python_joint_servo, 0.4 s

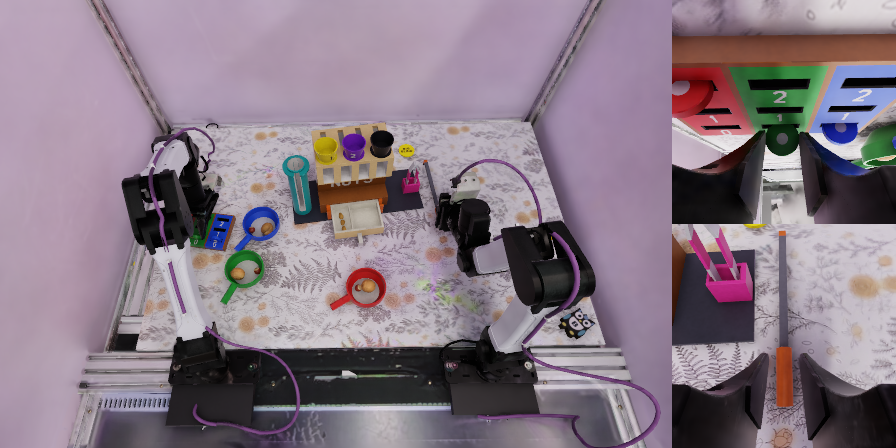R joints 8 97 25 52 2 3, 399 -253 63, 93 10 -35, 9 -100 -3, 29. L joints 12 135 108 -78 -4 20, 346 403 36, -26 1 -97, -15 -99 3, 29. Camera -180 15 967, 50 2 -86, 0 -100 -2
right.servo_j([0.146, 1.696, 0.434, 0.904, 0.036, 0.047])
right.gripper.move(0.029)
left.servo_j([0.202, 2.352, 1.880, -1.362, -0.073, 0.348])
left.gripper.move(0.029)

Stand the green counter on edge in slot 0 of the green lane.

right.servo_j([0.235, 1.835, 0.499, 1.102, 0.129, 0.051])
right.gripper.move(0.062)
left.servo_j([0.194, 2.424, 1.963, -1.474, -0.111, 0.317])
left.gripper.move(0.000)
